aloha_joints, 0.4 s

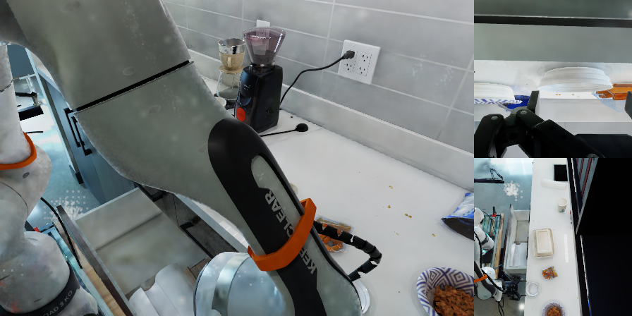R joints -40 14 -23 -142 103 123 -151, 369 -389 35, 86 0 -50, 0 100 0, 89. Camera 32 -481 576, 57 58 -58, 71 -70 0
[-0.705, 0.248, -0.401, -2.482, 1.795, 2.153, -2.639, 1.00]

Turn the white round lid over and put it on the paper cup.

[-0.693, 0.320, -0.382, -2.428, 1.838, 2.139, -2.654, 1.00]
